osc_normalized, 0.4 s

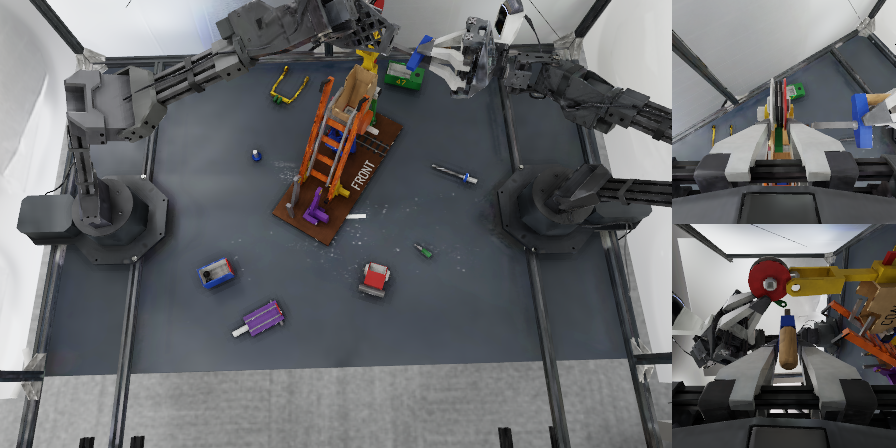R 171 -160 331, 29 95 -9, 0 -9 -100, 20. L 220 -59 357, 60 -37 -71, -53 -85 -1, 16. Camera -319 -13 968, 30 1 -95, -2 -100 -1

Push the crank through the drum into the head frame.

[0.061, -0.090, -0.101, 0.081, 0.013, -0.023, 1.00, 0.000, 0.000, 0.000, 0.000, 0.000, 0.000, 1.00]
